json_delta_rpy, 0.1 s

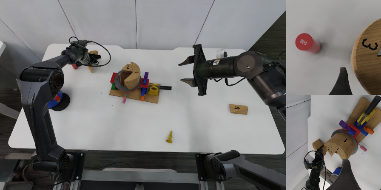R 300 -158 326, 45 48 -76, -79 -18 -58, 50. L 537 315 86, 45 19 -87, 30 -95 -6, 61. Camera -12 3 765, 44 -2 -90, 0 -100 2

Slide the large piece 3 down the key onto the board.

{"right": {"grip": 0.51}, "left": {"position": {"x": 1.7, "y": 0.8, "z": -1.5}, "grip": 0.60}}
